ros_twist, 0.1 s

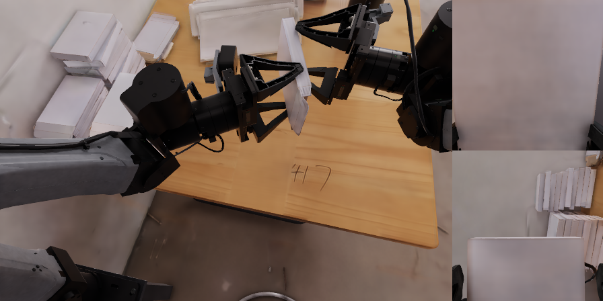R 409 -18 225, 20 98 0, 6 -1 -100, 97. L 332 -5 222, 49 -87 1, -2 0 100, 86. Camera 63 1 546, 43 18 -88, 20 -98 -10

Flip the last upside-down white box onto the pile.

right_twist: {linear: {x: 0.009, y: -0.025, z: 0.000}, angular: {x: 0.00, y: 0.00, z: 0.00}}
right_gripper: {position: 0.098}
left_twist: {linear: {x: -0.021, y: 0.122, z: 0.052}, angular: {x: 0.56, y: -0.04, z: 0.30}}
left_gripper: {position: 0.083}
